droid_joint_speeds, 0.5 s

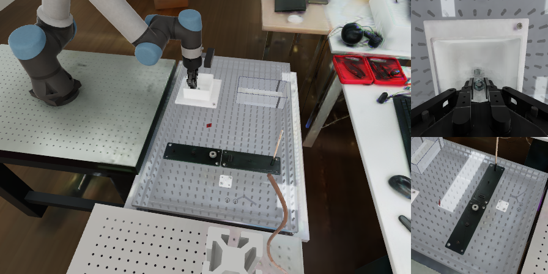R joints -165 -61 114 -143 -90 0, 488 270 29, 0 0 -100, 27 -96 0, 18. Camera 896 -470 751, -27 56 -78, 90 43 0

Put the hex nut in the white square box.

[-0.01, -0.13, -0.04, 0.17, 0.00, -0.01, 0.61]
